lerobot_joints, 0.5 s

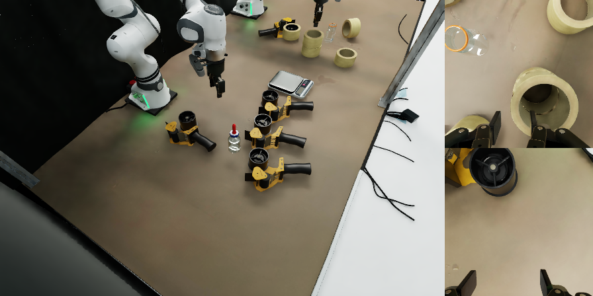R joints 4 -21 17 -166 7 142 137, 311 -432 125, -5 -6 -100, -83 57 1, 81. L joints -15 12 -13 -123 6 134 -51, 506 277 157, 0 0 -100, 35 -94 0, 40. Camera 851 -1134 867, -37 48 -80, 84 54 -6
{"right_j1.pos": 3.8, "right_j2.pos": -21.2, "right_j3.pos": 17.1, "right_j4.pos": -166.2, "right_j5.pos": 7.2, "right_j6.pos": 142.2, "right_j7.pos": 137.5, "right_grip.pos": 90, "left_j1.pos": -15.0, "left_j2.pos": 12.2, "left_j3.pos": -12.6, "left_j4.pos": -122.8, "left_j5.pos": 5.5, "left_j6.pos": 134.4, "left_j7.pos": -51.4, "left_grip.pos": 45}

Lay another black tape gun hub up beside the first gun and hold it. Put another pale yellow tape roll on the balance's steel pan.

{"right_j1.pos": -17.7, "right_j2.pos": -18.6, "right_j3.pos": 10.4, "right_j4.pos": -165.8, "right_j5.pos": 3.1, "right_j6.pos": 143.1, "right_j7.pos": 152.0, "right_grip.pos": 90, "left_j1.pos": -15.0, "left_j2.pos": 12.2, "left_j3.pos": -12.6, "left_j4.pos": -122.8, "left_j5.pos": 5.5, "left_j6.pos": 134.4, "left_j7.pos": -51.4, "left_grip.pos": 45}
